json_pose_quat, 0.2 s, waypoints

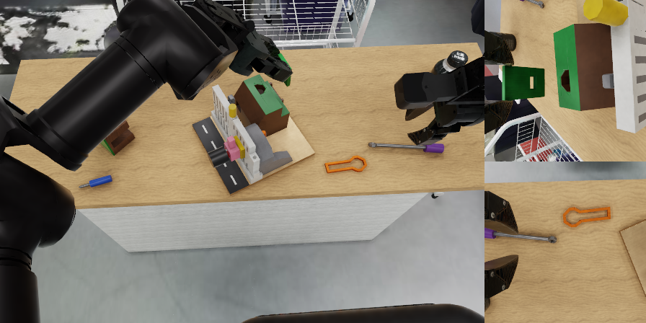R 506 -301 215, 27 7 -96, 96 -1 27, 30. L 638 -54 262, 35 -62 -70, 91 40 9, 41. Camera 136 55 827, 45 -2 -89, -5 -100 0
{"right": {"position": [0.506, -0.301, 0.215], "rotation": [0.074, 0.699, 0.701, 0.121], "gripper": 0.030}, "left": {"position": [0.638, -0.054, 0.262], "rotation": [0.344, 0.519, 0.763, -0.173], "gripper": 0.041}}

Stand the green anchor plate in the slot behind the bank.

{"right": {"position": [0.501, -0.330, 0.175], "rotation": [0.106, 0.736, 0.665, 0.078], "gripper": 0.028}, "left": {"position": [0.653, -0.050, 0.234], "rotation": [0.288, 0.513, 0.789, -0.175], "gripper": 0.000}}
